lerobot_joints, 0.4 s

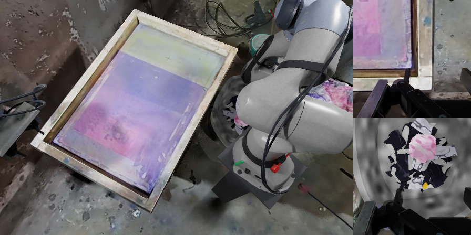R joints -65 79 0 -107 -1 185 -4, 194 -719 410, 0 1 -100, 87 50 0, 88. L joints 1 8 -11 -131 -4 130 -27, 470 200 879, -18 -6 -98, -33 94 0, 75. Camera 12 37 1624, 28 -26 -92, -68 -73 0
{"right_j1.pos": -65.0, "right_j2.pos": 78.7, "right_j3.pos": -0.2, "right_j4.pos": -106.6, "right_j5.pos": -0.8, "right_j6.pos": 185.4, "right_j7.pos": -4.2, "right_grip.pos": 100, "left_j1.pos": 0.6, "left_j2.pos": 7.6, "left_j3.pos": -11.4, "left_j4.pos": -131.0, "left_j5.pos": -4.2, "left_j6.pos": 129.6, "left_j7.pos": -27.1, "left_grip.pos": 85}

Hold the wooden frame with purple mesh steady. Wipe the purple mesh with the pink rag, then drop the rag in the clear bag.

{"right_j1.pos": -64.9, "right_j2.pos": 78.9, "right_j3.pos": -0.2, "right_j4.pos": -107.1, "right_j5.pos": -0.7, "right_j6.pos": 186.7, "right_j7.pos": -4.1, "right_grip.pos": 100, "left_j1.pos": 0.7, "left_j2.pos": 7.2, "left_j3.pos": -11.4, "left_j4.pos": -131.6, "left_j5.pos": -5.4, "left_j6.pos": 128.8, "left_j7.pos": -25.6, "left_grip.pos": 85}
